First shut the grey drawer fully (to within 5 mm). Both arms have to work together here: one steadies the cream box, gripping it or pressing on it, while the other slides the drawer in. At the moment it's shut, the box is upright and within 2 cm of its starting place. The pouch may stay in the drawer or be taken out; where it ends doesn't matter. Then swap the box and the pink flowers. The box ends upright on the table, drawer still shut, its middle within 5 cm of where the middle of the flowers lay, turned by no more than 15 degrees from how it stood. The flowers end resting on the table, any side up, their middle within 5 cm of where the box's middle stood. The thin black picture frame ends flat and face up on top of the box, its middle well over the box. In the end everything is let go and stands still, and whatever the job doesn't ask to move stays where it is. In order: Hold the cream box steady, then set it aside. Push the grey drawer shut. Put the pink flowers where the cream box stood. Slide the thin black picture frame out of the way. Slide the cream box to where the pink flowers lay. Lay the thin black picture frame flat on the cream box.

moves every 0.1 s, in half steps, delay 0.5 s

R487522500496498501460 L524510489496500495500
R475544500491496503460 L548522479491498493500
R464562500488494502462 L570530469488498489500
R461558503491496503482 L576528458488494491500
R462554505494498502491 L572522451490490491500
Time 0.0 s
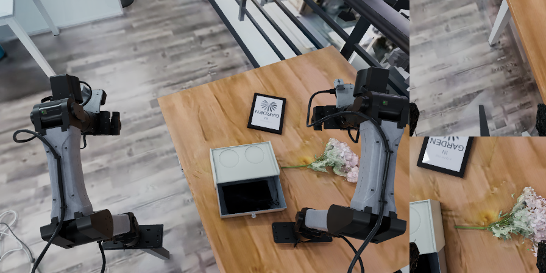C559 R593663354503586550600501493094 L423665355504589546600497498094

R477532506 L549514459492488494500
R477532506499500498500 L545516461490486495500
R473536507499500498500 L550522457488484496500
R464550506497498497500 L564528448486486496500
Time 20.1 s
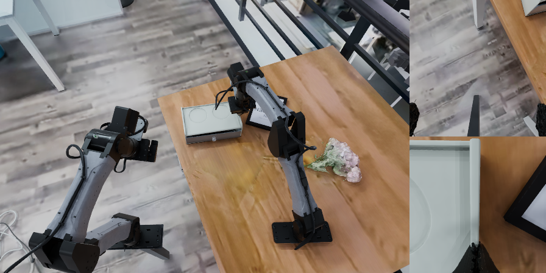C559 R535719403500599516599498511003 L446689346508592539599499484094

R496504508507504502497 L516504520501508496500
R496502508504504501497 L516504520501508496500
R496502508 L514504516501506496500
R496502508 L510502511501504496500
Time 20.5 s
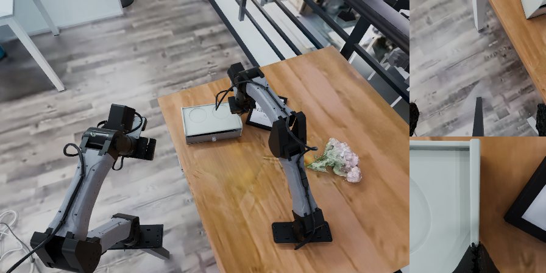C559 R535719403499598517599499511003 L445689347508591540598500481094

R496502508 L506500504
R496502508
R496502508
R496502508
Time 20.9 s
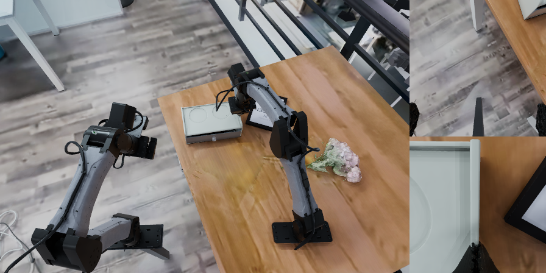C559 R535719403499598519599499510003 L446689349510592539598499478094

R496502508
R496502508
R496502508
R496502508
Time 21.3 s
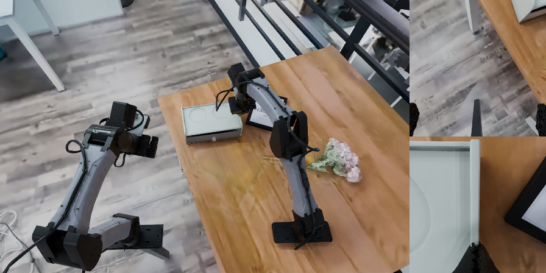C559 R535719403499598519599499510003 L447689349512591539597497477094

R496502508
R496502508
R496500508503504501540
R496500508503504501540
R494498506503500503530
R489498504502494506505
R490472501502494506500
R490446501502494506500
R495424498505488507500
R508406487506484504500
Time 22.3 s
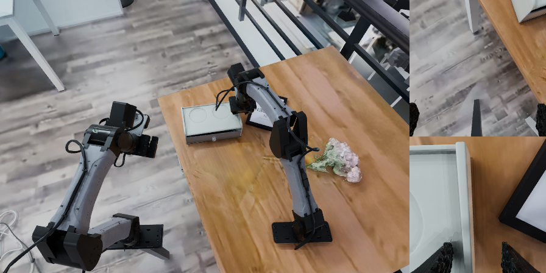C559 R536719403503598520600496506043 L447689349512591539597497477094

R537412461504472501500
R558416448508460497500
R552414456511460500500
R556406478520456503500
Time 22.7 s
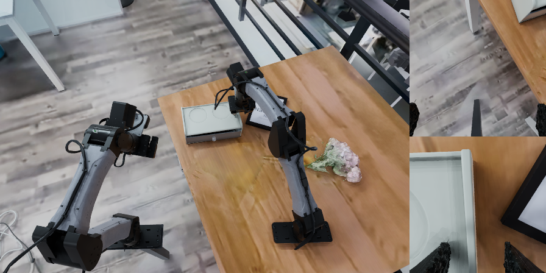C559 R535718404502598520600497506045 L447689349512591539597497477094

R557416488525450506500
R550432486520456503500
R553436481518452504500
R553438483520450503500
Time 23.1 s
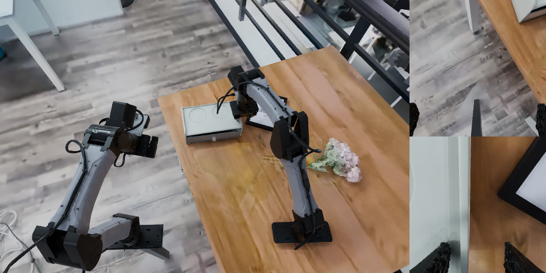C559 R539717395505599510599493515045 L447689349512591539597497477094

R553442477518452504500
R557440476518452504500
R560444477518448504500
R555448476517450505500
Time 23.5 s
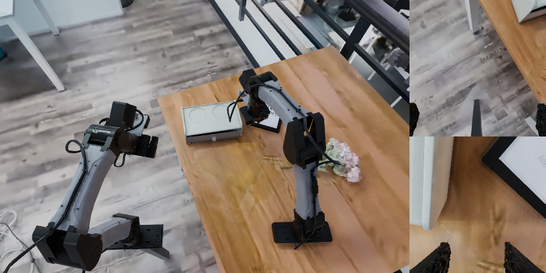C559 R548714389505599510595492531045 L447689349512591539597497477094

R558450473517448505500
R561454470517446505500
R554454472515450505500
R556456472515448505500
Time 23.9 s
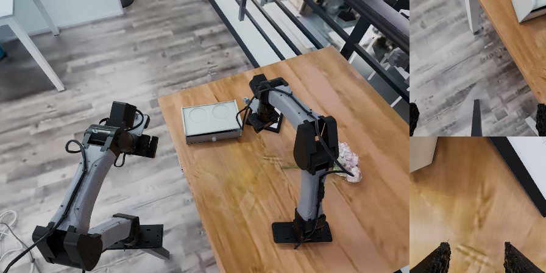C559 R558715382505600508588492548045 L447689349512591539597497477094

R557460469515444505500
R551464469512450504500
R553464471513446506500
R555468470513442506500
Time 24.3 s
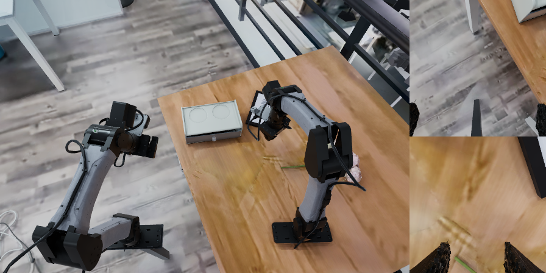C559 R569715374504600505576494565045 L447689349512591539597497477094

R546470473513450506500
R549472472513446506500
R550474474513442506500
R541474479513450506500
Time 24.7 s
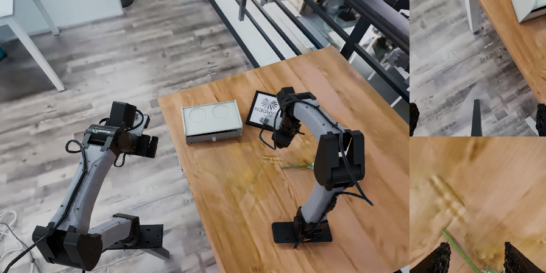C559 R578716368503600502562496578045 L447689349512591539597497477094

R540474482513450506500
R533476486515452507500
R534478484515454507500
R530476487515460507500
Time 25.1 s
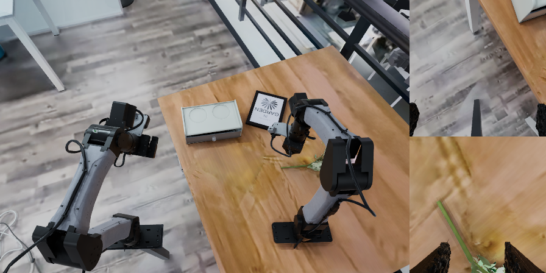C559 R586718362501600498546501589045 L447689349512591539597497477094

R521474495517462507500
R518474498517466505500
R516474498517470505500
R515474499517474505500
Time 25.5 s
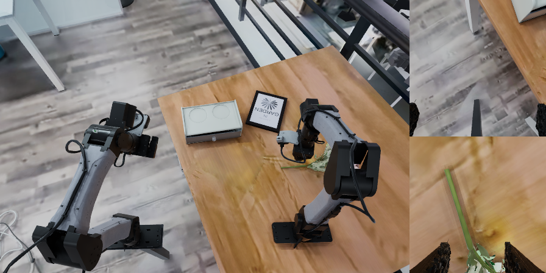C559 R592720359500600496532504595045 L447689349512591539597497477094

R515474499517476505500
R515474499517476505500
R515472499517478505500
R510470503517482505500
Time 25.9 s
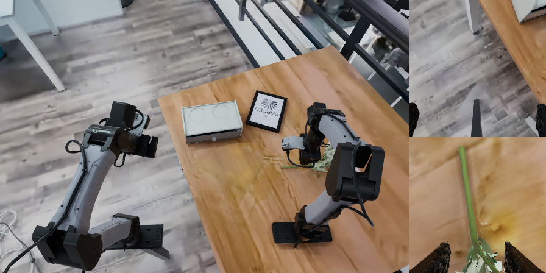C559 R596722356498600494519506598045 L447689349512591539597497477094

R506468506518484504500
R503468508518486504500
R503468508518488502500
R503468508516490503500
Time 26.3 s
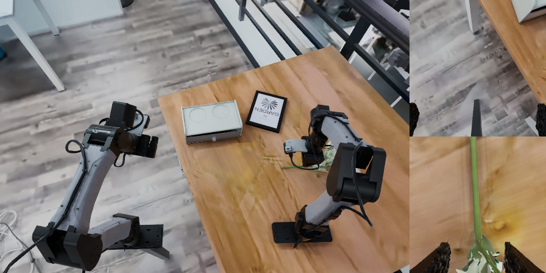C559 R598723355498600493513507599045 L447689349512591539597497477094

R503468508516490503500
R502472506514492504500
R499480504511494502500
R499490503504496501500
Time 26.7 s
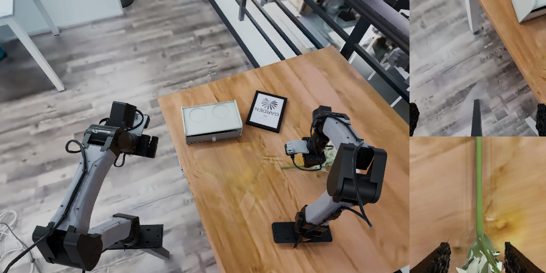C559 R598723355497600494510507599045 L447689349512591539597497477094

hold
hold
hold
R499526498
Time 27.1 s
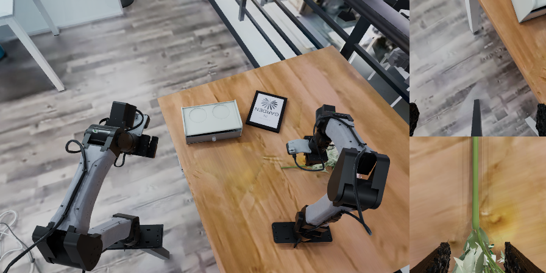C559 R598720356496600499507501600045 L447689349512591539597497477094

R499548498
R499548498
R501548504
R501546510
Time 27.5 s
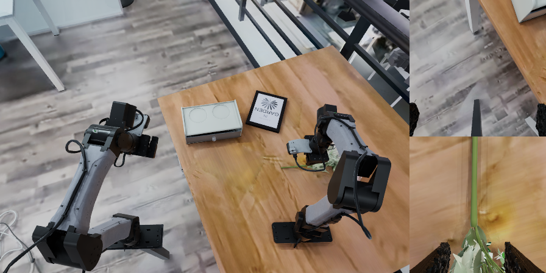C559 R598719356496600501506499600045 L447689349512591539597497477094

R502548506
R502544506
R500538506
R500532506
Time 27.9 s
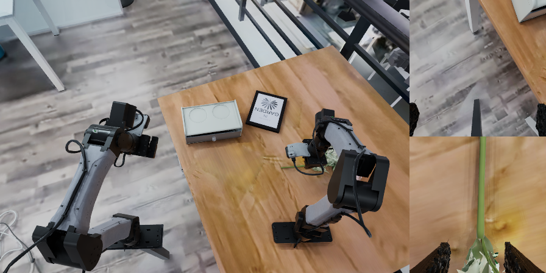C559 R598724354496600500506500600045 L447689349512591539597497477094

R499530504
R499530504
R499530503
R498528501
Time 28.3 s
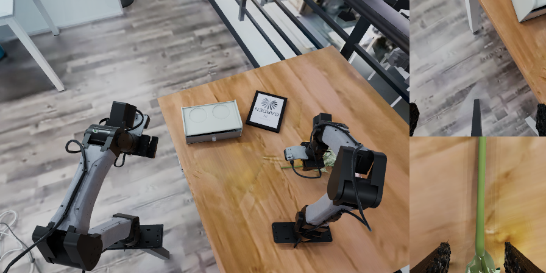C559 R598730354496600501506499600045 L447689349512591539597497477094

R498522501
R498516501
R498514501
R499512498
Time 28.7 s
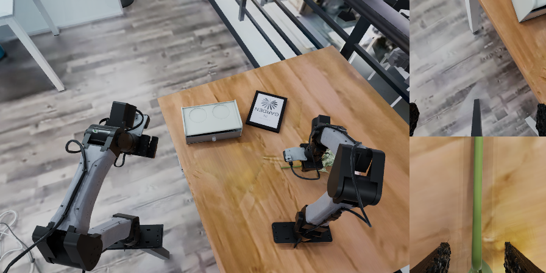C559 R598733355497600501506499600045 L447689349512591539597497477094

R499512496
R499510496
R499506498
hold
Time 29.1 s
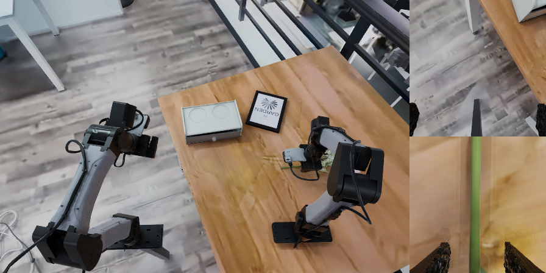C559 R598734355497600502506498600045 L447689349512591539597497477094

hold
hold
hold
R499500498500502500460
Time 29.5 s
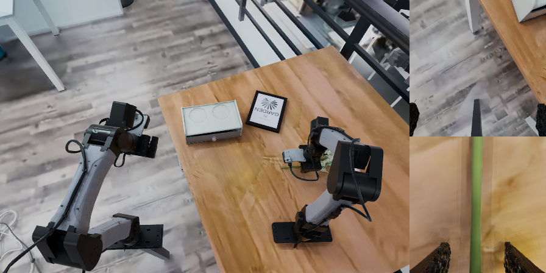C559 R598736355496600501506499600045 L447689349512591539597497477094

R499500498500502500460
R500500500500502500475
R500500500500502500494
R500500500500502500495
hold
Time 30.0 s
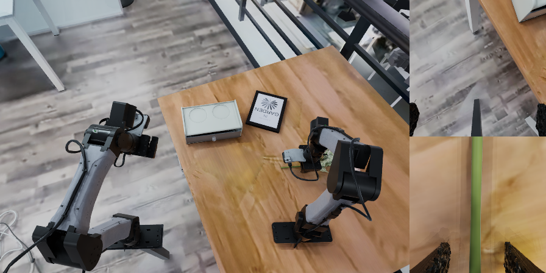C559 R598736355496600501506500600035 L447689349512591539597497477094

hold
hold
R500478500
R500454500
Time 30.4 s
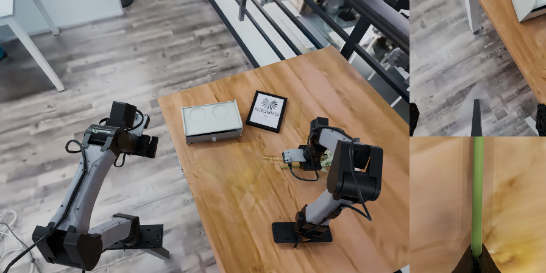C559 R598736355496600501506500600003 L447689349512591539597497477094

R482444502500504500497
R465434504
R440442504502508499497
R422456502502510499497
R420466501500514500497
R418472503500518500497
R419474505502520499497
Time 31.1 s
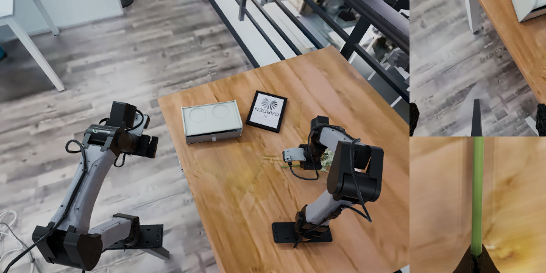C559 R597733355496600500508500600003 L447689349512591539597497477094

R418474508504520499497
R418478508502520499497
R416480508501520497497
R418484508499520498497
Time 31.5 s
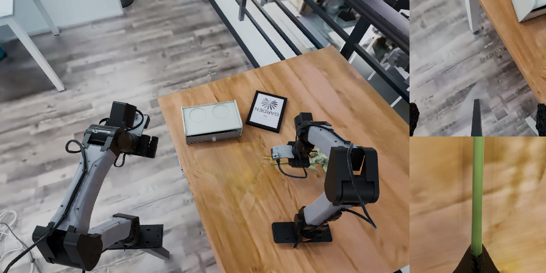C559 R583730355496600500509501600003 L447689349512591539597497477094

R417488506499520498497
R418488503499520498497
R419486505499518498497
R417484506499518498497
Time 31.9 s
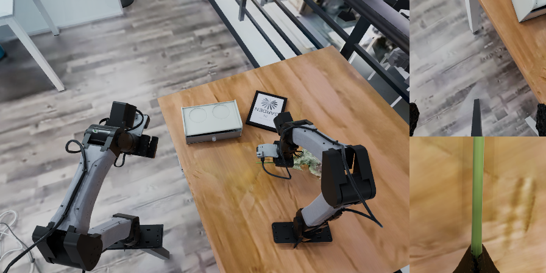C559 R569729356496600502515499599003 L447689349512591539597497477094

R417484506499518496497
R418486501499518496497
R417486500499518496497
R419486499499518496497
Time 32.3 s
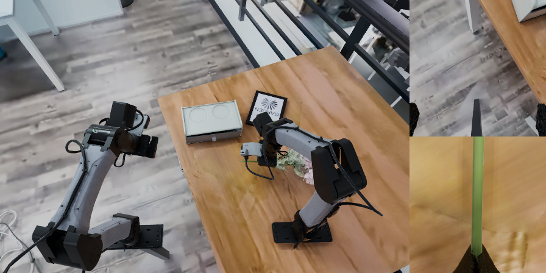C559 R554729356496600502521499598003 L447689349512591539597497477094

R422486500499518496497
R422488500499520496497
R425490499499518496497
R434492498498518494497
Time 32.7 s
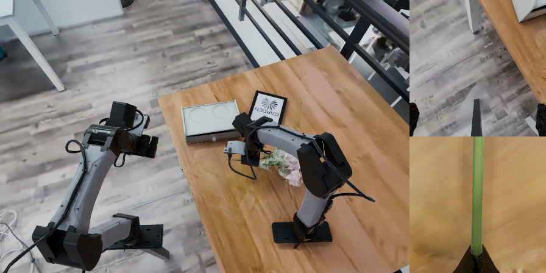C559 R541729357496600502526499597003 L447689349512591539597497477094

R453492498498514494497
R470502498498512494497
R482508496498510494498
R484512497498506494497
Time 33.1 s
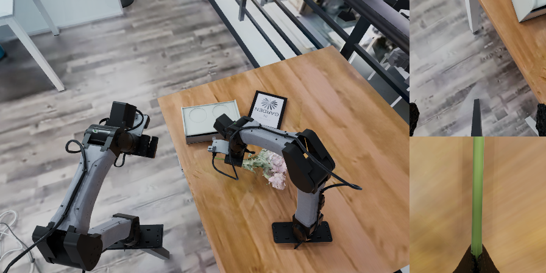C559 R525729357495600503533499594003 L447689349512591539597497477094

R484508502
R487506505
R490504508
R491506510
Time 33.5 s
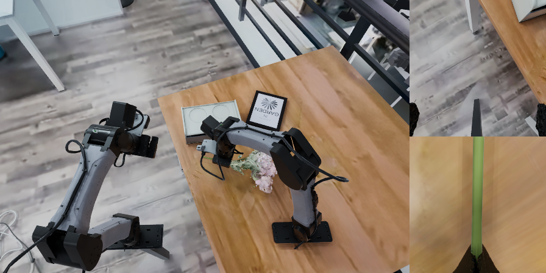C559 R518731356496600502539499592003 L447689349512591539597497477094

R491510510
R491514510
R492512507
R494508506
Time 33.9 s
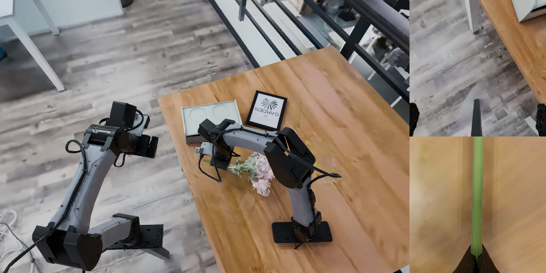C559 R517734355498600500541500591003 L447689349512591539597497477094

R497506503
R499504503
R498504501
hold
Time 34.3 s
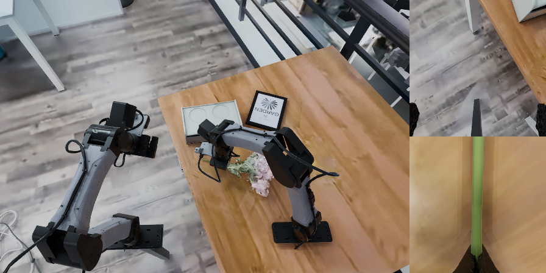C559 R516735355498600501541500591003 L447689349512591539597497477094

hold
hold
hold
hold
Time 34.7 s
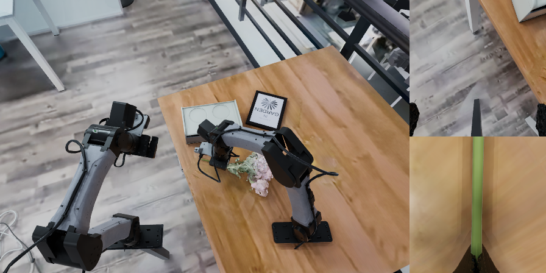C559 R516736356497600501541500591003 L447689349512591539597497477094

hold
R501498502502500499540
R501498502502500499540
R501496502502500499530
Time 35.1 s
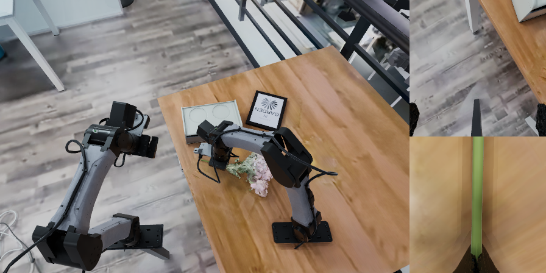C559 R515736355497600501541500591003 L447689349512591539597497477094

R501496502502500499505
R501468502
R501442502
R507402513499500503540
R511364526500500506540
R531352551498502513526
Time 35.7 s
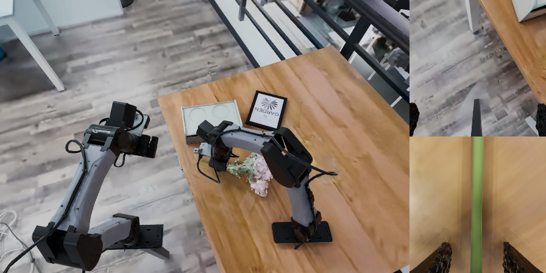C559 R515736355498600502541499591045 L447689349512591539597497477094

R554352570493502517506
R568384572491500518500
R566416560490496519500
R557446541488492519500
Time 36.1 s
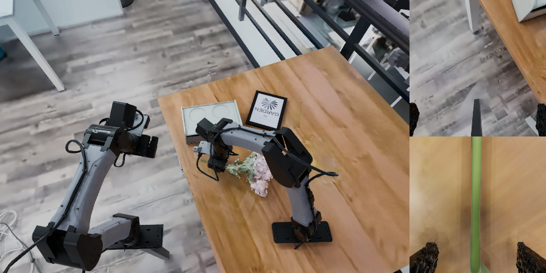C559 R514729357498600502541499591084 L447689349512591539597497477094

R535464522487490517500
R532476531490490519500
R536484540491490518500
R543486555493492522500
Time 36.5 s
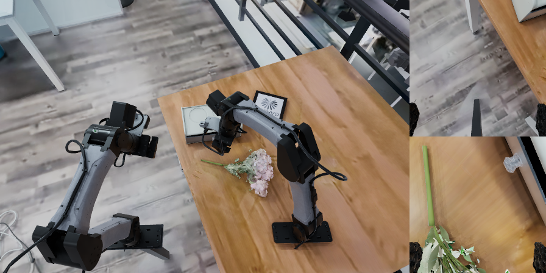C559 R521714371490599505545500589089 L447689349512591539597497477094

R537484544496494518500
R536488542497494520500
R534490543499492522500
R538492554500492523500
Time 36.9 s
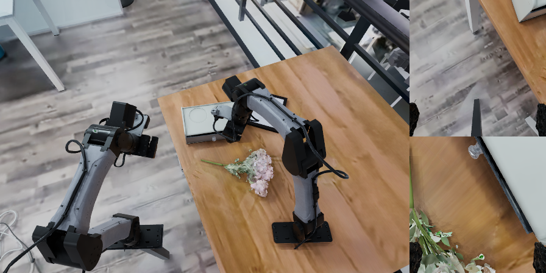C559 R529709379484599502545505589089 L447689349512591539597497477094

R535494545498494520500
R537496544501494521500
R534498543502494523500
R540500552505494526500
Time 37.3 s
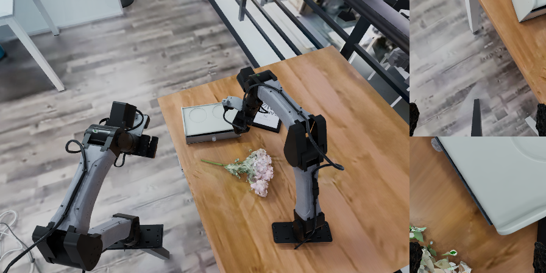C559 R537710389477597502545508589089 L447689349512591539597497477094

R533498546504494522500
R536500549508494523500
R533500552511494524500
R538502559514494527500
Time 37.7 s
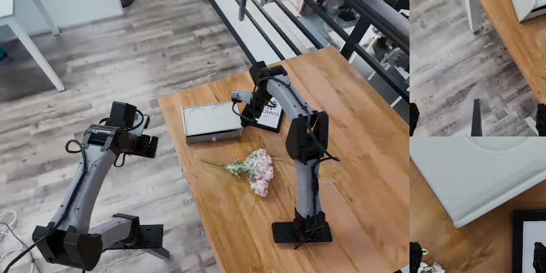C559 R544713398470595504544510589089 L447689349512591539597497477094

R532498554513496525500
R535500558517496524500
R530496560521494524500
R526496563523494524500
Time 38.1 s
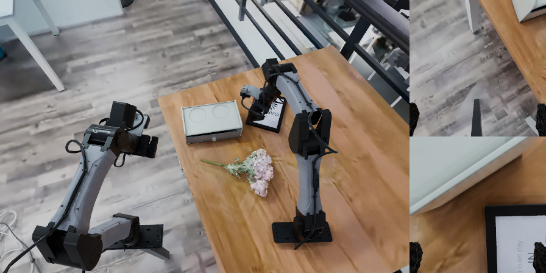C559 R552716406464593506544511589089 L447689349512591539597497477094

R525494559523496522500
R520492550520496521500
R513488542519496519500
R510486539519494517500
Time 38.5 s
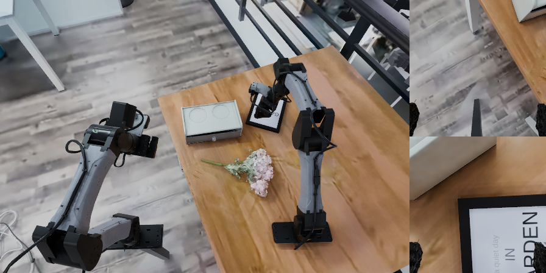C559 R559720412458590509544512589089 L447689349512591539597497477094

R509484537518496515500
R508486535518496515500
R509486531515496514500
R509486531515496514500
